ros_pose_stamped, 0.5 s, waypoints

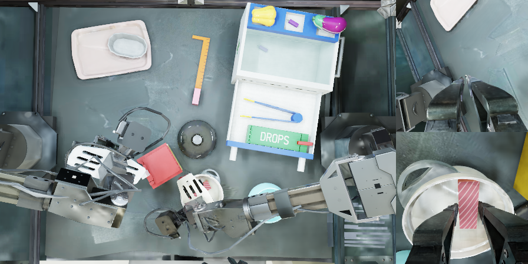R -117 -25 32, 9 5 -99, 86 50 10, 24. L 20 195 205, 56 33 -76, -33 -75 -57, 0. Camera 1 -1 861, 6 -3 -100, 0 -100 3
right_pose: {position: {x: -0.1171, y: -0.0249, z: 0.0318}, orientation: {x: 0.498, y: 0.865, z: 0.044, w: 0.028}}
right_gripper: {position: 0.0236}
left_pose: {position: {x: 0.0197, y: 0.1954, z: 0.2050}, orientation: {x: -0.904, y: 0.249, z: -0.242, w: 0.250}}
left_gripper: {position: 0.0000}

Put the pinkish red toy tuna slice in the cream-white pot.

right_pose: {position: {x: -0.1152, y: -0.0304, z: 0.0257}, orientation: {x: 0.503, y: 0.863, z: 0.037, w: 0.030}}
right_gripper: {position: 0.0136}
left_pose: {position: {x: 0.0198, y: 0.1955, z: 0.2053}, orientation: {x: -0.904, y: 0.249, z: -0.243, w: 0.249}}
